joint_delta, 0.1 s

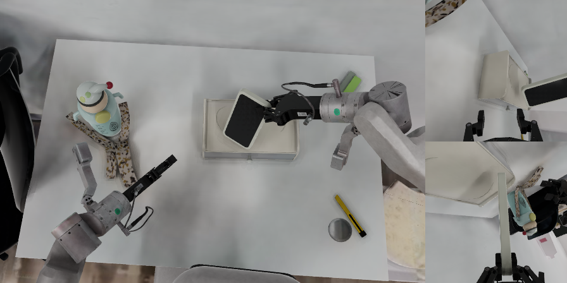R joints 58 50 -53 -97 -106 -55 -28, 458 -54 240, 19 79 -58, -82 45 36, 13. L joints 36 29 -11 -133 -106 33 25, 349 159 121, 72 -54 -43, 15 -49 86, 51. Camera 111 32 1081, 30 2 -95, 7 -100 0

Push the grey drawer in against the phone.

R591490428528406512382487 L438490618505548478579495
